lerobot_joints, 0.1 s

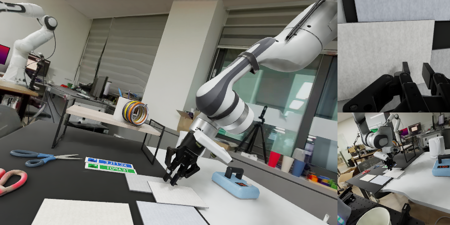R joints -36 30 37 -139 6 165 0, 495 83 57, 5 31 -95, 14 94 32, 26. Camera 50 397 264, 88 -47 0, -44 -84 30
{"j1.pos": -35.9, "j2.pos": 29.6, "j3.pos": 37.3, "j4.pos": -139.1, "j5.pos": 5.9, "j6.pos": 165.3, "j7.pos": -0.1, "grip.pos": 29}

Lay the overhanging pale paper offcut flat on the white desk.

{"j1.pos": -55.2, "j2.pos": 36.7, "j3.pos": 48.0, "j4.pos": -139.7, "j5.pos": 9.4, "j6.pos": 163.4, "j7.pos": -14.6, "grip.pos": 33}
